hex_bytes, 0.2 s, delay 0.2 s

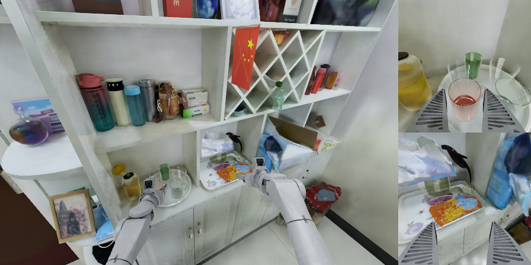R 267 644 627, 3 64 77, 100 -2 -2, 119. L -228 704 594, -10 53 84, 99 0 12, 86. Base. Camera 788, 0 51 86, 100 0 0

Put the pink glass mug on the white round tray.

80080080080080080001D8088117857F58087FF454800800800
